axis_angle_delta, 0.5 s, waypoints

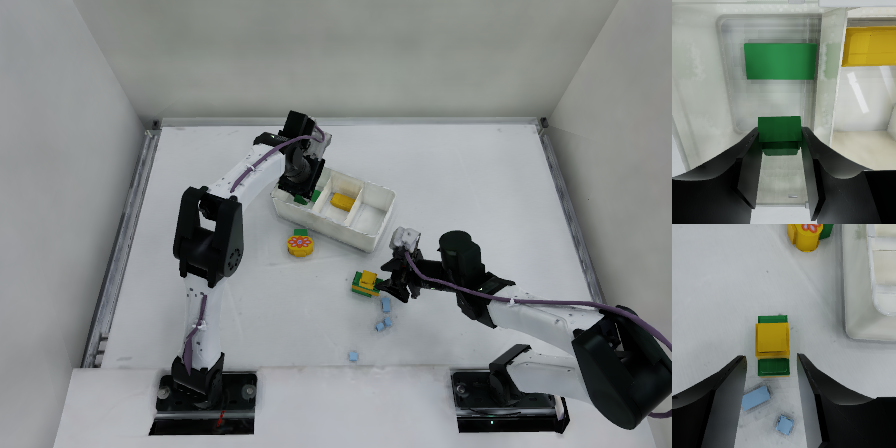R 219 -62 100, 32 87 -37, 94 -35 0, 41. L 456 118 75, 38 -19 -91, -42 -91 1, 31. Camera -173 42 969, 52 -1 -86, -1 -100 0

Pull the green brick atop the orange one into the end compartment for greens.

right position: 0.0 0.2 0.4; rotation: 0.83 -0.26 0.49 1.0; gripper: 4.0
left position: -0.6 0.4 -2.2; rotation: 0.51 0.79 -0.34 2.3; gripper: 0.0
